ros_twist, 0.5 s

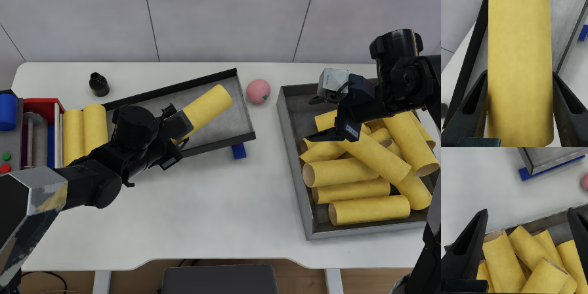R 366 -193 266, 20 65 -73, 98 -20 9, 75. L 391 78 189, 71 -45 -55, -70 -56 -44, 54. Camera -7 3 863, 47 -2 -88, -2 -100 1

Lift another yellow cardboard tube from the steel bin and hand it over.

right_twist: {linear: {x: 0.004, y: -0.098, z: -0.048}, angular: {x: -0.14, y: 0.04, z: -0.33}}
right_gripper: {position: 0.076}
left_twist: {linear: {x: 0.024, y: 0.121, z: -0.040}, angular: {x: -0.10, y: 0.16, z: 0.66}}
left_gripper: {position: 0.042}
